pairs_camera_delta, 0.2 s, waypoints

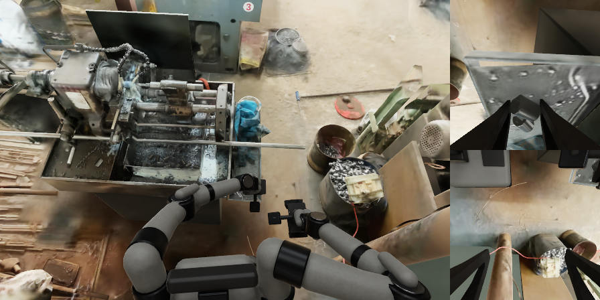R 255 271 1077, -7 36 93, -6 -93 36, 89. L 123 181 1311, -7 23 97, -100 -2 -6, 33. Camera 1223, 0 -47 -88

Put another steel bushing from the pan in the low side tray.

R: position x=+0 y=+0 z=+0 rotation rx=-0.1 ry=+0.3 rz=+0.1 grip=-1 | L: position x=+1 y=+1 z=+0 rotation rx=-0.1 ry=+0.5 rz=+0.2 grip=-33
